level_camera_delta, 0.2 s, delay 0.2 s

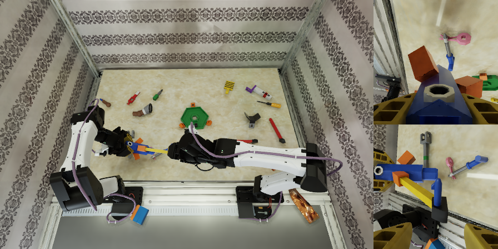R -58 757 293, -65 70 31, 75 66 6, 48. L -256 798 342, 56 83 1, -19 12 97, 38. Camera 966, -2 87 49, 100 2 0

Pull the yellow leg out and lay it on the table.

R489512506500501500501 L500500500500500500462
